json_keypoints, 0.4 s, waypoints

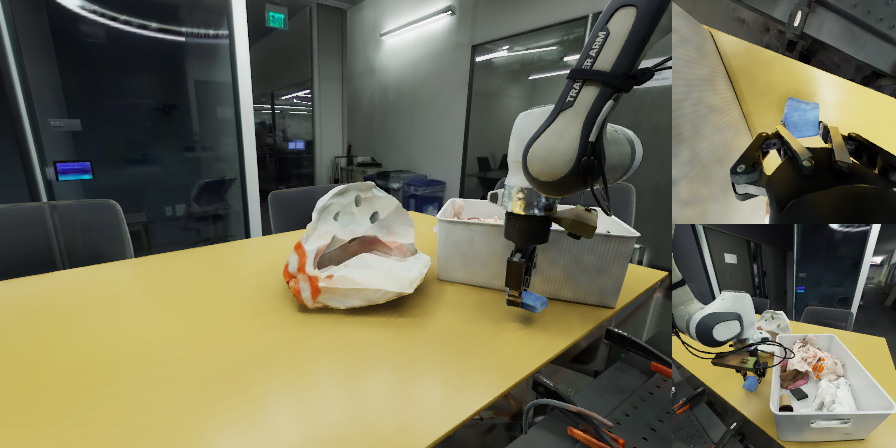R 355 -15 42, 0 1 -100, -41 91 1, 56. Camera 2 560 341, 86 -45 -25, -46 -89 -1
{"arm": {"points": [355.2, -15.7, 162.4, 370.6, -49.5, 42.1, 339.8, 19.7, 42.6]}}

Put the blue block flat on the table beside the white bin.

{"arm": {"points": [357.8, -18.9, 141.5, 365.2, -35.3, 21.5, 351.2, -2.0, 21.5]}}
